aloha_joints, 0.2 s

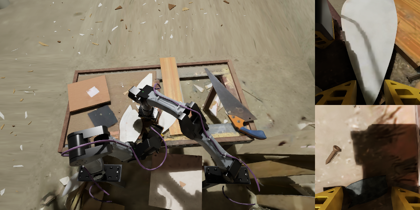R joints 53 146 131 -75 0 69, 295 79 13, -1 -1 -100, -27 -96 1, 46. L joints -70 96 23 32 -34 -26, 198 27 17, 73 -40 -55, -48 -88 0, 24. Camera -133 11 922, 49 2 -87, 2 -100 -1
[-1.229, 1.677, 0.396, 0.552, -0.587, -0.459, 0.26, 0.922, 2.553, 2.287, -1.316, 0.000, 1.196, 0.49]

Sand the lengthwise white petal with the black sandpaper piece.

[-1.230, 1.678, 0.392, 0.534, -0.579, -0.455, 0.20, 0.932, 2.565, 2.296, -1.333, 0.021, 1.206, 0.58]
